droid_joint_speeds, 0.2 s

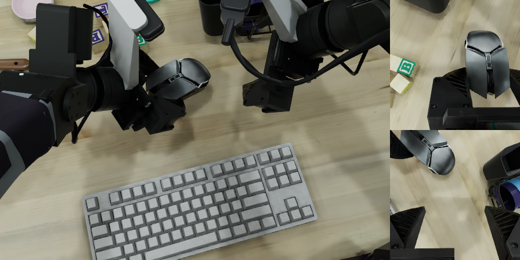R joints 14 82 68 -47 -17 -51, 337 -110 168, 38 40 -84, 89 -41 21, 93. L joints -19 94 56 -18 33 39, 346 20 99, 27 -66 -70, -93 -37 -1, 62. Camera 61 32 660, 34 -7 -94, -20 -98 0

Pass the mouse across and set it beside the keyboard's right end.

[0.15, 1.02, 0.92, -0.74, -0.22, -0.79, 0.00, 0.08, 0.38, 0.19, -0.07, 0.71, 0.59, 0.78]
